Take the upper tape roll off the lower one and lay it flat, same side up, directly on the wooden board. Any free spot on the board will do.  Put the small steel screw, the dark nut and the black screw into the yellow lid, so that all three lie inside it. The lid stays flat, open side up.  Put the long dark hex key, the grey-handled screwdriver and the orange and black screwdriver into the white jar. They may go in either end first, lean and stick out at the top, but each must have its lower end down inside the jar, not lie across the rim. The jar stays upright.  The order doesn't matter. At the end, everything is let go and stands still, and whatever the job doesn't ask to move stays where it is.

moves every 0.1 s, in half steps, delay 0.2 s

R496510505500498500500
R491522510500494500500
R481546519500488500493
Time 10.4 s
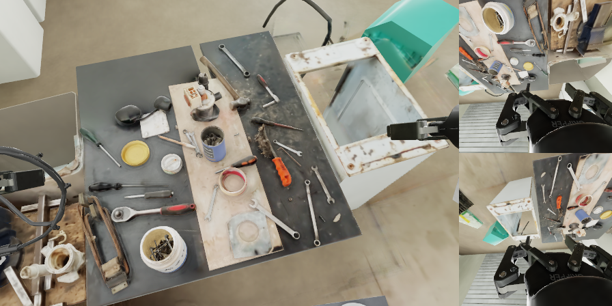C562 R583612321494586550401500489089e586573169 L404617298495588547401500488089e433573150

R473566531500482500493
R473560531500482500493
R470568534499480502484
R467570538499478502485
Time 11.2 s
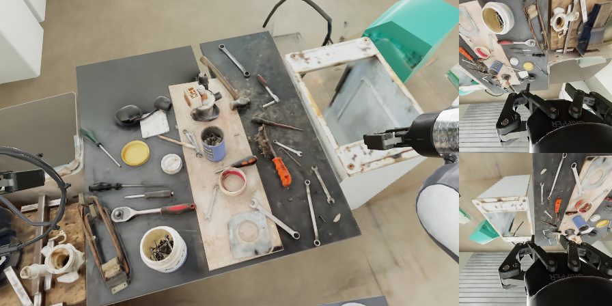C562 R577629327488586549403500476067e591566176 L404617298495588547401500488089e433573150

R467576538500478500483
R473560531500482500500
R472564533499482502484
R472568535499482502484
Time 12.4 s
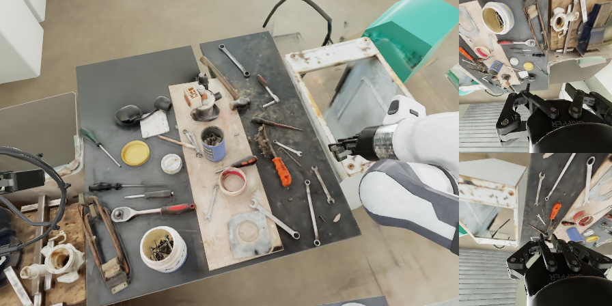C562 R566659337476586545412499453026e600550210 L404617298495588547401500488089e433573150

R475578545501482498500
R481562538501486498500
R481564538499486496500
R480566542501486496500
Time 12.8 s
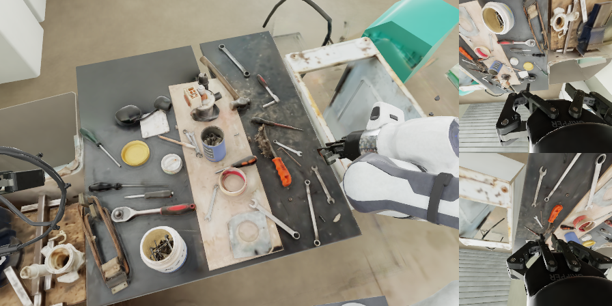C562 R561671341471586541416498445026e603549228 L404617298495588547401500488089e433573150

R478576543501484496500
R476582541503484497500e513532635
R478582537503486497500e512536626
R481574532503488497500e511538611
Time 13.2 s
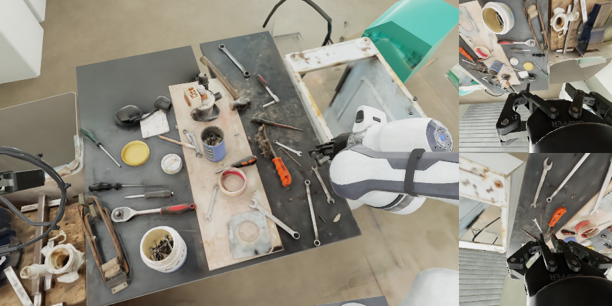C562 R559681345468586539420498439026e604551245 L404617298495588547401500488089e433573150

R481558525503490499500
R479544519501492503500
R482534515500494506500
R485530514501496509500
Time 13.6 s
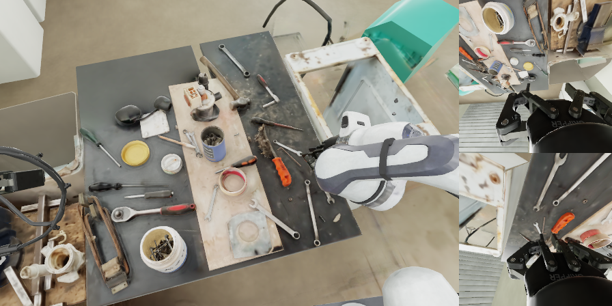C562 R557692348471588538424502435026e604554258 L404617298495588547401500488089e433573150

R486528512501498509500
R484526512501498509500
R484522512502498507500
R484520512502498507500
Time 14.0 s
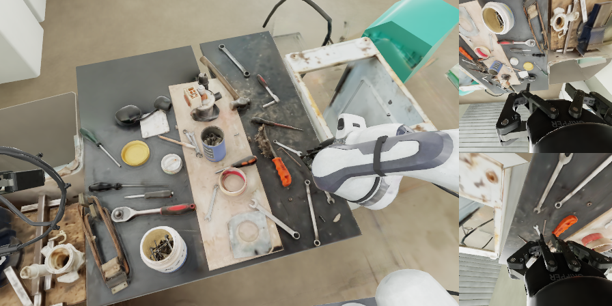C562 R557696349470588537425501434026e605557263 L404617298495588547401500488089e433573150

R486520512502500507500
R486518510502500507500
R486514510503500505500
R487510508503500505500
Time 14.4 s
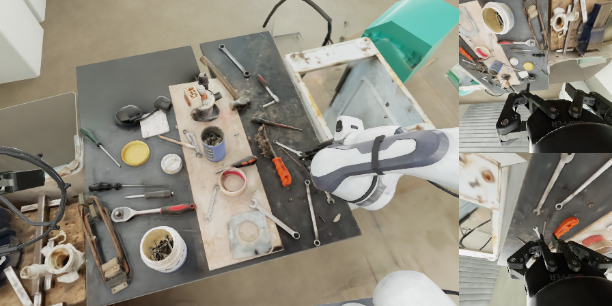C562 R557698349469588536425501434026e606558265 L404617298495588547401500488089e433573150

R489508509503500505500
R489506509
R491506510
R489506509
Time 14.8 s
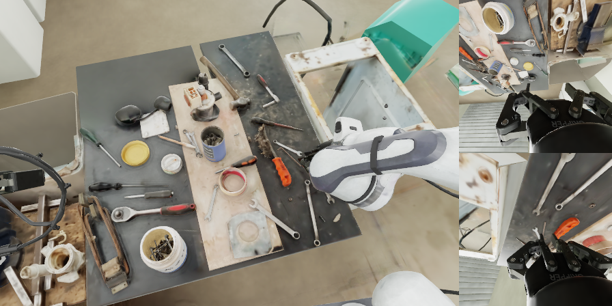C562 R557699349469588537425501434026e607559266 L404617298495588547401500488089e433573150

R489506509
R492504506
R494502504
hold
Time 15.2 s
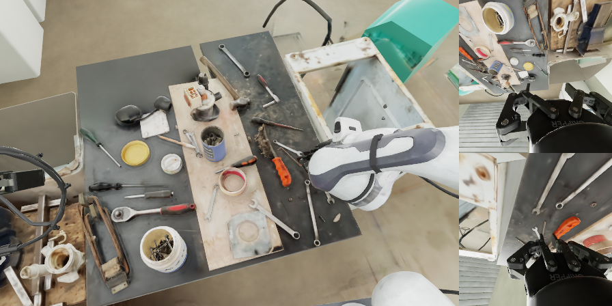C562 R556699350468587537425500434026e608560268 L404617298495588547401500488089e433573150

hold
hold
R503498499
R503498499
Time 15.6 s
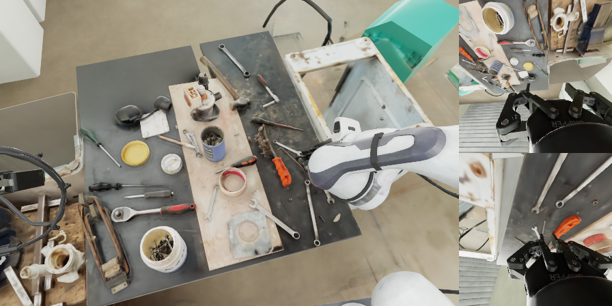C562 R555700350466586537425499434026e610562269 L404617298495588547401500488089e433573150

R503498499
R503498499
R503498499
R503498499
R503498499
R503498499
R503498499
R503498499
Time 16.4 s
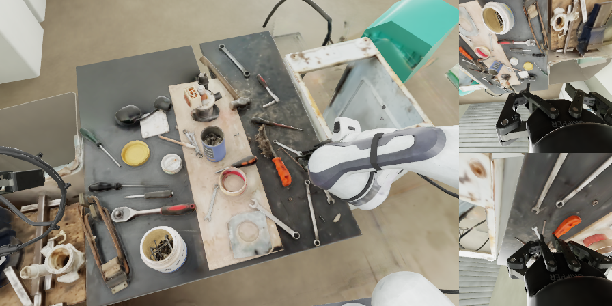C562 R555700350466586537425499434026e610562269 L404617298495588547401500488089e433573150

R503498499
R503498499
R503498499
R502504501
R499510502501502498500
R499512504500504500500
R498518506
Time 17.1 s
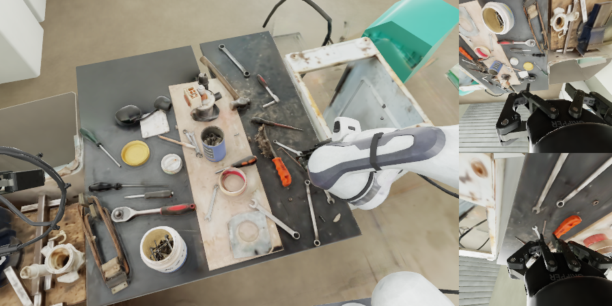C562 R555699350467586538425500434026e609562269 L404617298495588547401500488089e433573150

R498520508499504502500
R499520508
R498522508
R496524507
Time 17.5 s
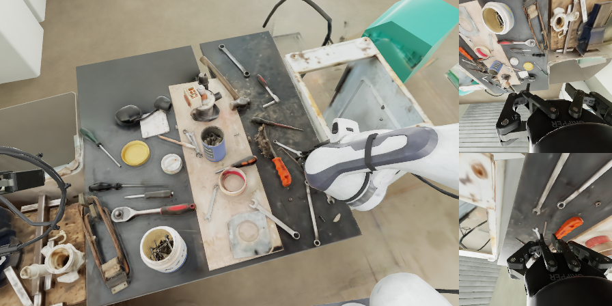C562 R556701351469587538424501435026e608562270 L404617298495588547401500488089e433573150

R494526506498504506500
R490528505498504506500
R488532505500502506500
R486532506499502508500
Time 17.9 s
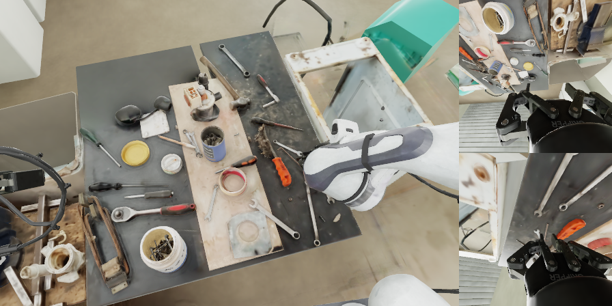C562 R557703351471588538424503436026e607563272 L404617298495588547401500488089e433573150

R488534505499502508500
R488536505499502508500
R489536507499500508500
R487536506499500508500
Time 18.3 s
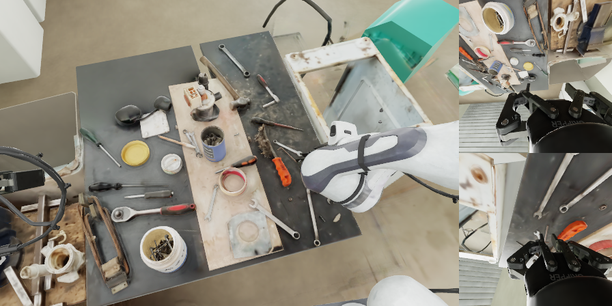C562 R556704351471588539423503436026e606564274 L404617298495588547401500488089e433573150

R487538506499500508500
R487534506499500508500
R488534505499500508500
R488532505499500508500
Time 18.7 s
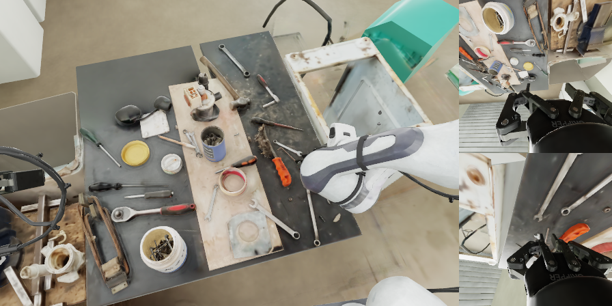C562 R557707351471587539423503436026e608566276 L404617298495588547401500488089e433573150

R488534505500500506500
R487534506500500506500
R487536506500500506500
R487536508500500506500
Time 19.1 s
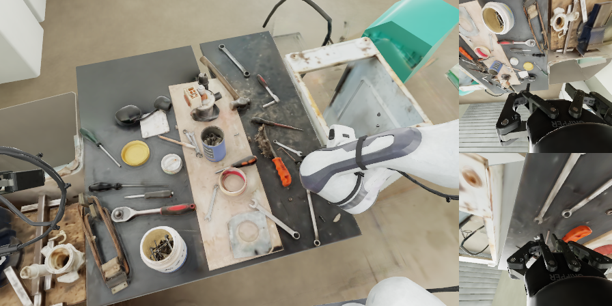C562 R557709351471587539423502436026e609568278 L404617298495588547401500488089e433573150

R487538508499500508500
R489538509499500508500
R489538507499500508500
R488540505498500506500
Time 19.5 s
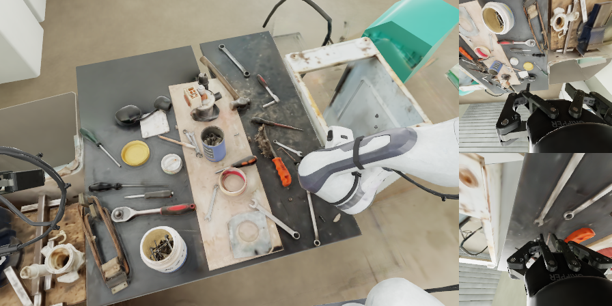C562 R556711352471587539423503436026e609570280 L404617298495588547401500488089e433573150

R489544503498498506500
R500500500500500500500
R500500500
hold
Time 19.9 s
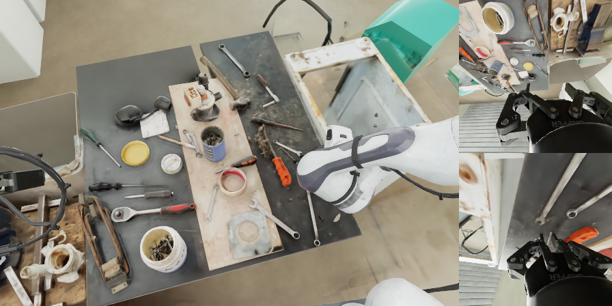C562 R556711353471587540423504436026e609571281 L404617298495588547401500488089e433573150

hold
R499502497500500500475
R499502497500500500475
R499502497500500500475
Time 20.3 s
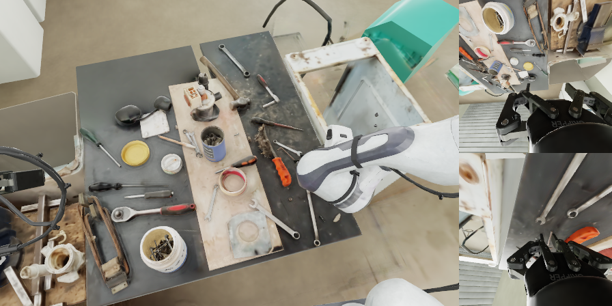C562 R557711353472587540423504437026e609570281 L404617298495588547401500488089e433573150

R497502497499500502490
hold
hold
hold
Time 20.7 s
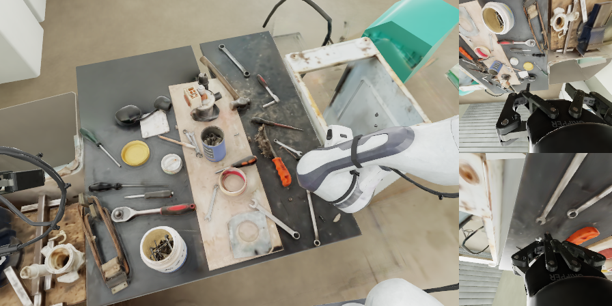C562 R557711353472587540423504437004e609570281 L404617298495588547401500488089e433573150

hold
hold
hold
hold
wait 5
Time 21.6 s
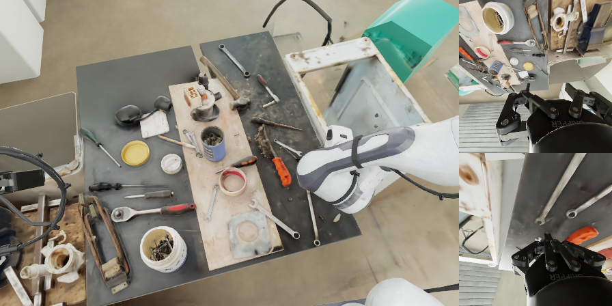C562 R557711352471587540423504437004e609570281 L404617298495588547401500488089e433573150

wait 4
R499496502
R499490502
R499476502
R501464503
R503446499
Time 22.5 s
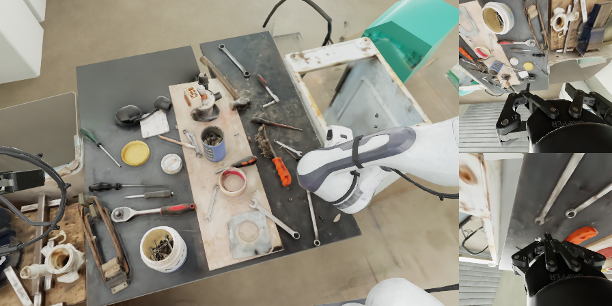C562 R556710353471587540423503437004e610570280 L404617298495588547401500488089e433573150

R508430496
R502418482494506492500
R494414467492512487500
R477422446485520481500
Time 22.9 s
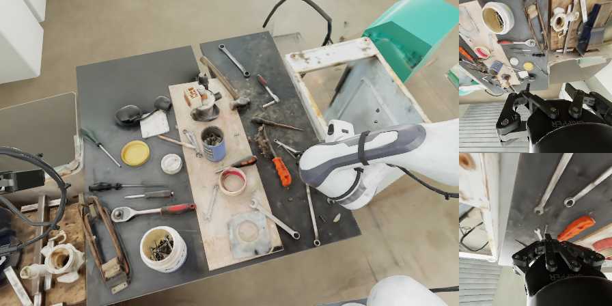C562 R554704355467585541423501436001e610568276 L404617298495588547401500488089e433573150

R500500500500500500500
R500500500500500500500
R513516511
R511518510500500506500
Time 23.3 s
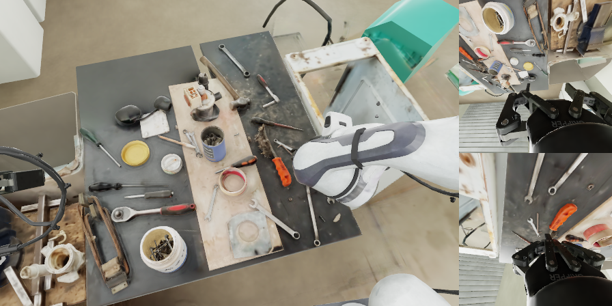C562 R549695352470587540421501439001e602559269 L404617298495588547401500488089e433573150

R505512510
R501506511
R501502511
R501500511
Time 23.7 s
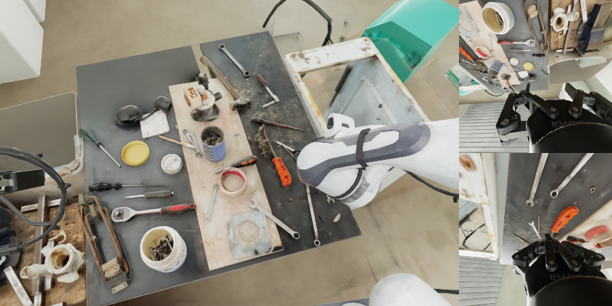C562 R550697352468586539421498439001e604560269 L404617298495588547401500488089e433573150

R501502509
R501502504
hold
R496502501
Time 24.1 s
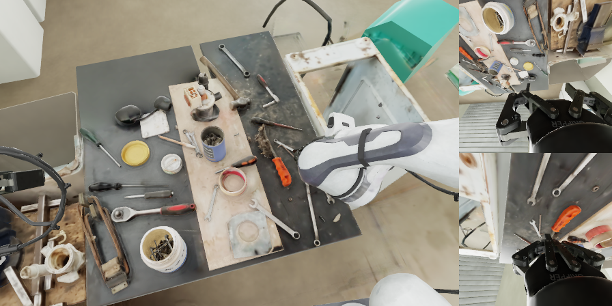C562 R551697353468586540421499438001e605561270 L404617298495588547401500488089e433573150

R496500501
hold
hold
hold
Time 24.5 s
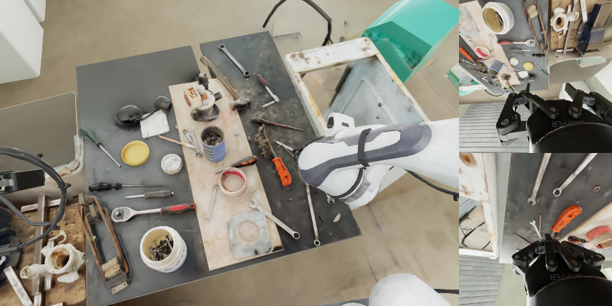C562 R550697353468586540422499438001e605561270 L404617298495588547401500488089e433573150

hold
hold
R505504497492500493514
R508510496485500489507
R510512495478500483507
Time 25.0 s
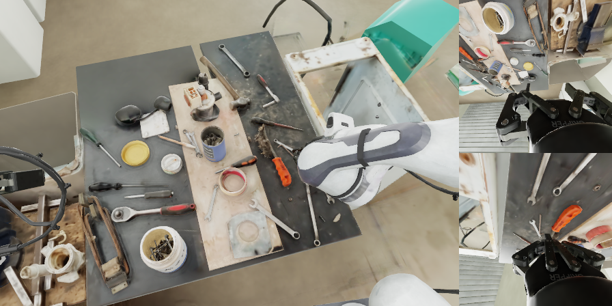C562 R550698353468586540422499438001e604561271 L404617298495588547401500488089e433573150

R516506495476500477504
R518494497476500476505
R516482497479502474507
R516476497479502474506
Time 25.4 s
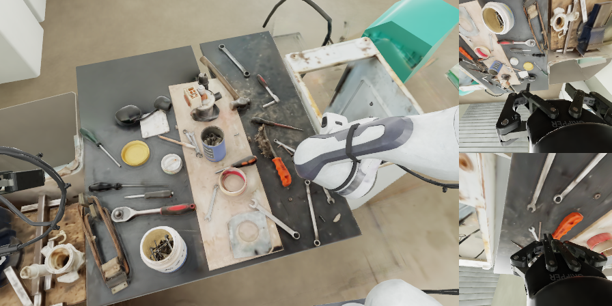C562 R551704352471591529423497436012e596560273 L404617298495588547401500488089e433573150

R514478494478502476507
R514482494478502478507e460482474
R514486496486502485500e490490484
R515492499492504491500
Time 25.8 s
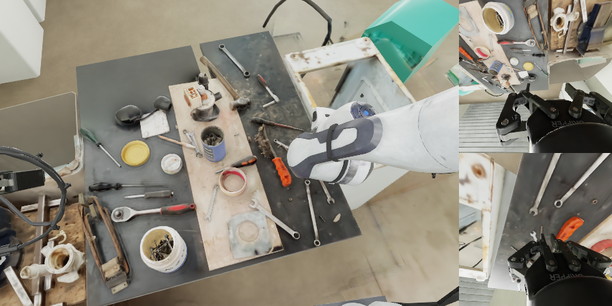C562 R552705351484597517424499435022e582557272 L404617298495588547401500488089e433573150

R518496497495504496500
R515502499
R511506499
R508510501e528508511
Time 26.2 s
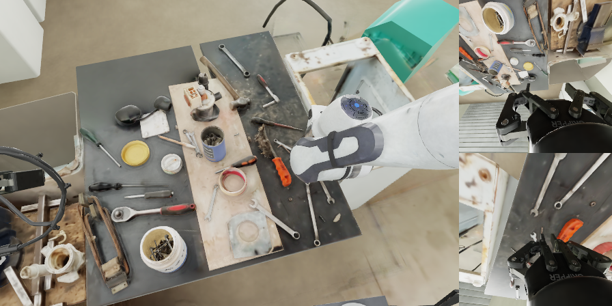C562 R553706351487598514424500435022e581557272 L404617298495588547401500488089e433573150

R506510502e534510513
R504512506499506502500
R503510509501506503500
R501510511
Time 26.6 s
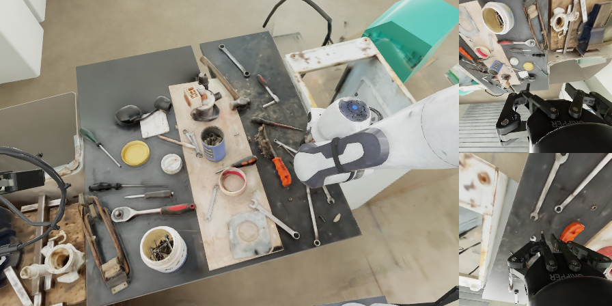C562 R554708350489599513425500434022e583558273 L404617298495588547401500488089e433573150

R496508511
R499508510e527512515
R501508511e529514514
R502514507
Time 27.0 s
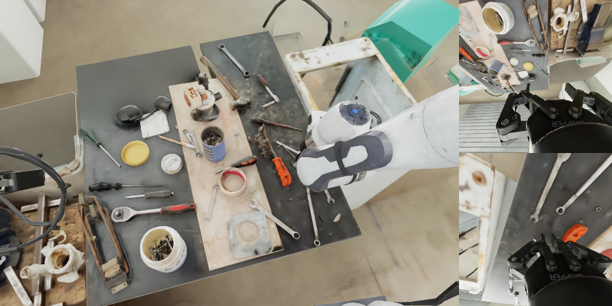C562 R554711350488598513424499434022e585560276 L404617298495588547401500488089e433573150

R500500500500500500500
hold
hold
hold
